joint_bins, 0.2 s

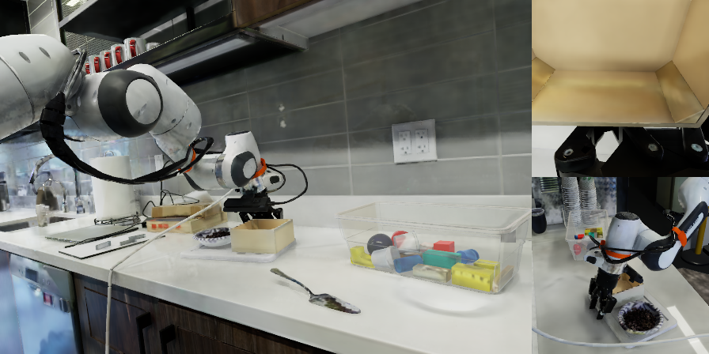R joints 7 61 4 -61 -4 143 -2, 850 141 11, 34 7 -94, -21 98 0, 57. Camera 16 -514 266, 79 61 -6, 60 -79 -9

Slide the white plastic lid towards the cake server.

129 120 126 117 128 122 137 161
